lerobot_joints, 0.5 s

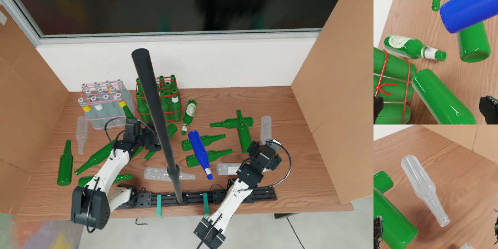R joints -43 19 26 -32 0 1, 162 -405 217, 65 -64 -41, -70 -72 1, 92. L joints -15 61 39 -19 31 66, 275 93 192, 50 -65 -57, -82 -15 -55, 90. Camera -200 -23 1008, 55 -1 -84, -4 -100 -1
{"right_j1.pos": -42.8, "right_j2.pos": 18.9, "right_j3.pos": 25.7, "right_j4.pos": -32.0, "right_j5.pos": 0.2, "right_j6.pos": 0.8, "right_grip.pos": 100, "left_j1.pos": -14.6, "left_j2.pos": 61.1, "left_j3.pos": 39.1, "left_j4.pos": -19.0, "left_j5.pos": 31.1, "left_j6.pos": 65.7, "left_grip.pos": 98}

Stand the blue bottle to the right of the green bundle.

{"right_j1.pos": -42.8, "right_j2.pos": 18.9, "right_j3.pos": 25.7, "right_j4.pos": -32.0, "right_j5.pos": 0.2, "right_j6.pos": 0.8, "right_grip.pos": 100, "left_j1.pos": -30.5, "left_j2.pos": 72.0, "left_j3.pos": 56.8, "left_j4.pos": -35.6, "left_j5.pos": 18.9, "left_j6.pos": 81.0, "left_grip.pos": 98}
